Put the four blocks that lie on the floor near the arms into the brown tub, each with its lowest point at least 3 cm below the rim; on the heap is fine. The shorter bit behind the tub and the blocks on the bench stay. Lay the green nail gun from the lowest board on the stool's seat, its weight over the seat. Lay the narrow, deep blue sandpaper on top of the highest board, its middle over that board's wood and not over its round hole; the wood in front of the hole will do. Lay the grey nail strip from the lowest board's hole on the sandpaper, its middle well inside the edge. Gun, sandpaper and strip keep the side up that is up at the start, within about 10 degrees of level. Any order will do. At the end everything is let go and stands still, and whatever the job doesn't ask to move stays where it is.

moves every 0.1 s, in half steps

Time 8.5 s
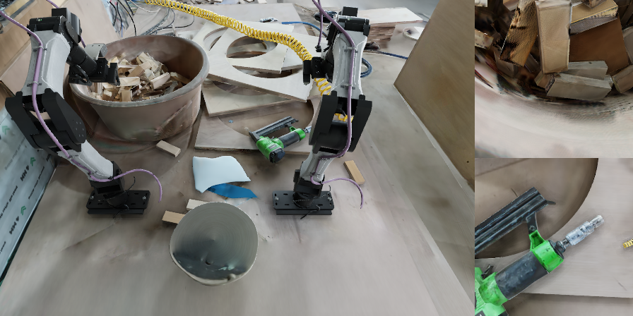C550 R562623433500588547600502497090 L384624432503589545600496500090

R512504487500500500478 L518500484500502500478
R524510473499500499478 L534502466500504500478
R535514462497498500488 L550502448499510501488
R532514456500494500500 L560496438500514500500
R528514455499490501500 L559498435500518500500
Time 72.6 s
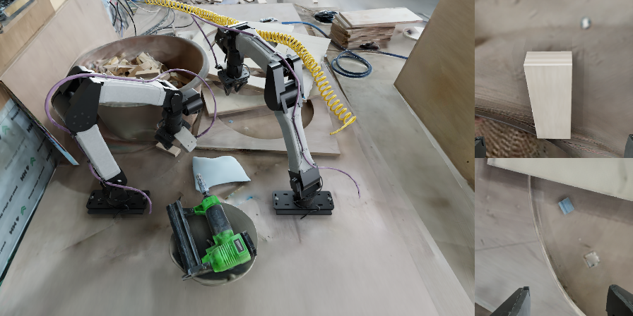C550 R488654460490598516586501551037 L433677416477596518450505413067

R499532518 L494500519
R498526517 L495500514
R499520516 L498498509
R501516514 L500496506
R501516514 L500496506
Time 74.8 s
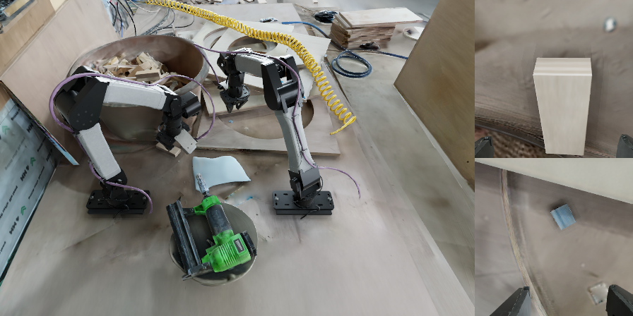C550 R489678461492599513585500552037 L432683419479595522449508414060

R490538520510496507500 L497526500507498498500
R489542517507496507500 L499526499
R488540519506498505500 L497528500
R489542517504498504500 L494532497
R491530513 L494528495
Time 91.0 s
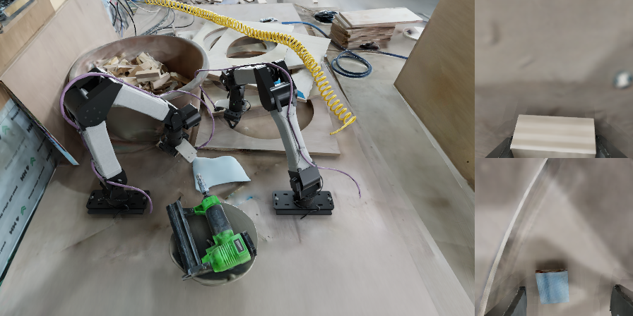C550 R490696460492600502537501593040 L431694419479595524450511414035

R492484509504500504500
R495486509
R497490503
R499492501
R499494501
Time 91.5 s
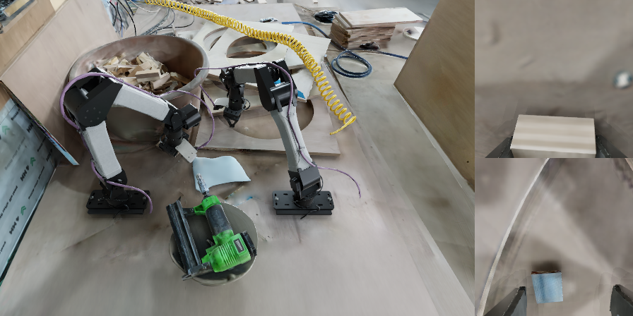C550 R489694461491600504537500593040 L431694419479595524450511414035

R499496501
hold
hold
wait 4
R500504492500492500491
R498506485500484500491
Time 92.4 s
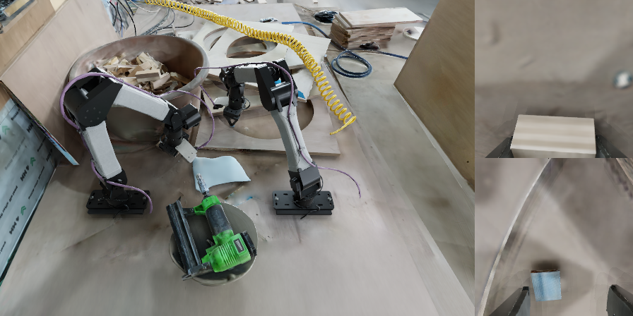C550 R489694461490599504536499593035 L431694419479595524450511414035

R499510483500484500495
R499512486500488500500
R497516492500494500500
R495518493
R497518492
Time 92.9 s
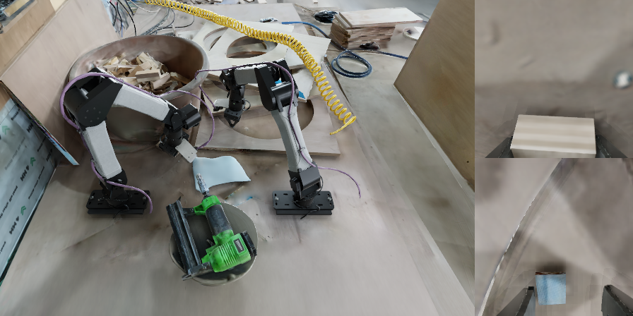C550 R489695461490599505532498595032 L431694419479595524450511414035

R498522490
R499526489
R501524490
R501522490
R499520489
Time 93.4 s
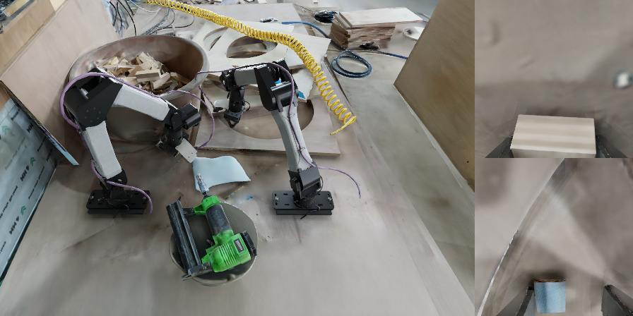C550 R488696461489599506532498595032 L431694419479595524450511414035

R501520487494498497500
R501520487494498497500
R501520487494498497500
R502520489494498497500
R502518489494498497500
R502516491
R504516493
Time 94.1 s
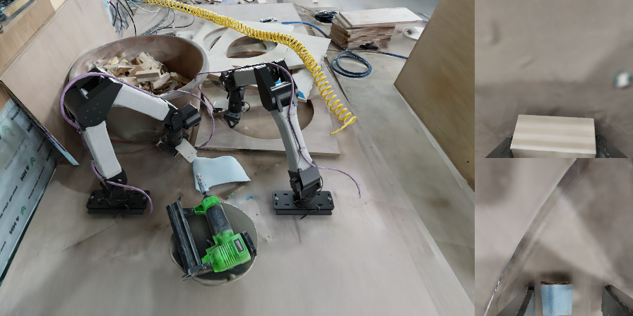C550 R488697460489599505531498595032 L431694419479595524450511414035

R504514493
R504514493497500497468
R504514493497500497468
R506514497498500496487
R507514498498500496488
R507514498498500496488
R506514500
R506514500
R506514500
R506514500
R506514500
R506514500
R506514500
R506514500
R507490501500502497490 L502474491
R510466501 L508448483
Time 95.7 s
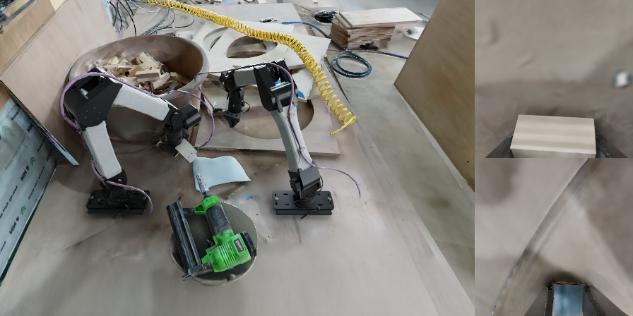C550 R488697459489599504530500595014 L430694418479595523450510414035

R516446506501504499490 L514416470504502496490
R520426510503506500490 L522390464510502492490
R522414520506508503490 L528388458512502490490
R524406524509510505490 L521398454511500494490
R522412523510510507490 L508428464507498498490
